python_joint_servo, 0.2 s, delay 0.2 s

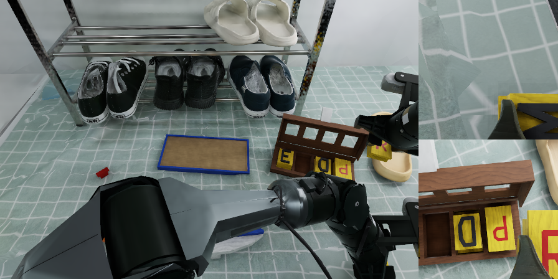R joints 8 82 -56 -20 42 43, 347 -308 155, 46 -20 -87, -40 -92 0, 36. L joints -65 131 -106 -34 38 56, 155 -261 51, -13 -59 -80, -97 23 -1, 47. Camera 2 35 527, 69 0 -72, -1 -100 0
right.servo_j([0.146, 1.423, -0.978, -0.345, 0.737, 0.744])
right.gripper.move(0.036)
left.servo_j([-1.130, 2.288, -1.843, -0.597, 0.669, 0.971])
left.gripper.move(0.047)

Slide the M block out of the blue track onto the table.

right.gripper.move(0.026)
left.servo_j([-1.140, 2.330, -1.866, -0.610, 0.667, 0.986])
left.gripper.move(0.036)
